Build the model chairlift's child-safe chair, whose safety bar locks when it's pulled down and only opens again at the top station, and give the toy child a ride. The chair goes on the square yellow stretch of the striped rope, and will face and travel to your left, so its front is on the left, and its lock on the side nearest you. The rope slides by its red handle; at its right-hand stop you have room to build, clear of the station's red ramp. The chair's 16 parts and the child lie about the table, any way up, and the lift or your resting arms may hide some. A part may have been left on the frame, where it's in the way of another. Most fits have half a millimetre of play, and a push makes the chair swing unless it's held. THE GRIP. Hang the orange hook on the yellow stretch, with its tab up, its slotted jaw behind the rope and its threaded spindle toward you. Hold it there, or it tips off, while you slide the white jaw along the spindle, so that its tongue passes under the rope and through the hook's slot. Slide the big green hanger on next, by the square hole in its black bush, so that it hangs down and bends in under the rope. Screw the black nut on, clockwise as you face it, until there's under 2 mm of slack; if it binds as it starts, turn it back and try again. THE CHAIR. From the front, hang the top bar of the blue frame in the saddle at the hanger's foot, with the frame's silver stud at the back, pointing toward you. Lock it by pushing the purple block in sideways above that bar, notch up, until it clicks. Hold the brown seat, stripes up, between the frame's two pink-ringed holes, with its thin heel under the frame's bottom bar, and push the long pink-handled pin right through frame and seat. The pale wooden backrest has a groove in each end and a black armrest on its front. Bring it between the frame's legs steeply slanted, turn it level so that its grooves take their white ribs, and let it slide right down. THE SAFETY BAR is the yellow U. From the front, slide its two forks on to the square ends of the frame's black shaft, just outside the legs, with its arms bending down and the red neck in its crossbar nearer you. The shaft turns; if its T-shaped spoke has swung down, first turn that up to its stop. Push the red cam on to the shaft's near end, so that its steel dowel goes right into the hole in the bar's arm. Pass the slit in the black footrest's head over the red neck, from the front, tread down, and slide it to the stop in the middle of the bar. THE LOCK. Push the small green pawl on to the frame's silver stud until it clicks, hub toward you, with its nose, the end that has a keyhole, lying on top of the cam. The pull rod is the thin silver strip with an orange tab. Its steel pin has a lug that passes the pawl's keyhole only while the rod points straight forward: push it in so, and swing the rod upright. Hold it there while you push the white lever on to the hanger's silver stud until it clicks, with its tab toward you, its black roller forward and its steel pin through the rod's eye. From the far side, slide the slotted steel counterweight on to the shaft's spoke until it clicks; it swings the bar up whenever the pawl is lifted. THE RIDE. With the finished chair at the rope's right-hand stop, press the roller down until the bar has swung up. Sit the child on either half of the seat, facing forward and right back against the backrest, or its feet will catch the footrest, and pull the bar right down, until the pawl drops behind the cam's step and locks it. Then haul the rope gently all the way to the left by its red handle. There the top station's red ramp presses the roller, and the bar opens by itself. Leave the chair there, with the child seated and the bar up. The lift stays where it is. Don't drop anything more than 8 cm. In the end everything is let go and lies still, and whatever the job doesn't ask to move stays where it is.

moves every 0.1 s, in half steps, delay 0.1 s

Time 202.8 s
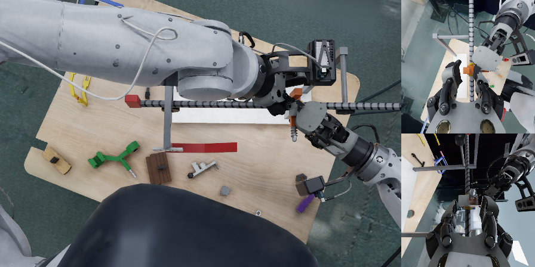C581 R544683291416500555502400503055e611639193 L547677299569572501501501400025e429601296

L501498504
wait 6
Re500524484
Re495550466
R506502498e493564456
R506502498e487564458
R506504498e484566461
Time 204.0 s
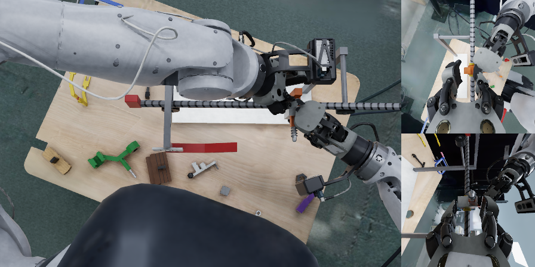C581 R544683291416501554501400502055e610648188 L547677299569572502501501400025e429601296

R506504498e478566464
R504504499e473566470
Re470566473
Re465566476
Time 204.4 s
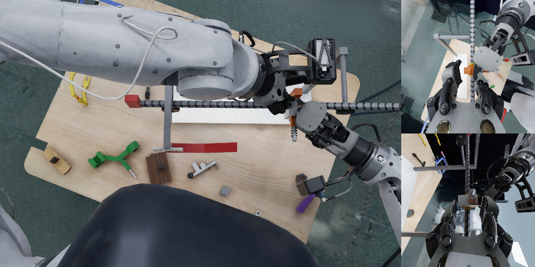C581 R544683291416501554501400503055e605660182 L547677299569572502501501400025e429601296

Re461564479
Re459564484
Re453562487
Re450560492
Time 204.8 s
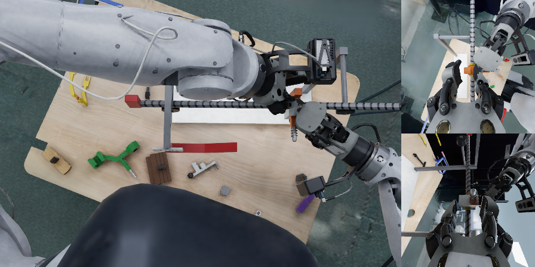C581 R544684291416501554500400503055e597672179 L547677299569572502501501400025e429601296

Re449558495
Re446554500
R501496502e443552505
R501496502e440550507
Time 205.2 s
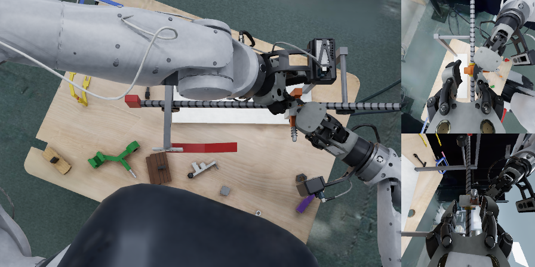C581 R544684291416501554500400503055e587683178 L547677299569572502501501400025e429601296

R501496502e439546512
R501496502e438542516
R501494502e435540521
R501494504e451528517
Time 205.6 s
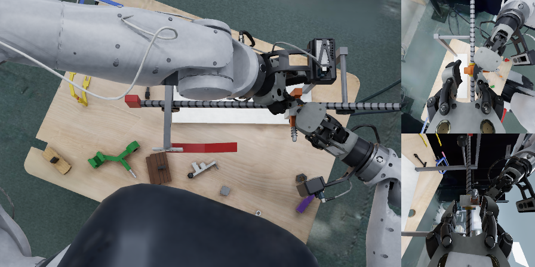C581 R544684291416502554500400504055e577691181 L547677299569572502501501400025e429601296

R501494504
hold
hold
hold
